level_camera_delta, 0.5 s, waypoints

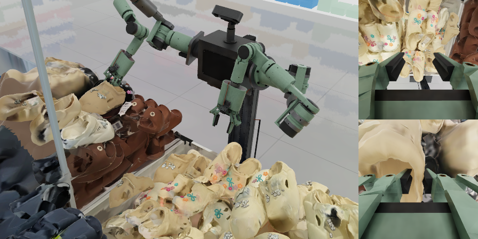R -360 979 1726, -59 80 -11, -62 -36 70, 21. L 175 947 1327, -20 98 -7, -82 -13 56, 55. Camera 2248, 0 56 83, 100 0 0

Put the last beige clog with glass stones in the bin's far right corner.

R645369444471501499479 L500502501500500500501
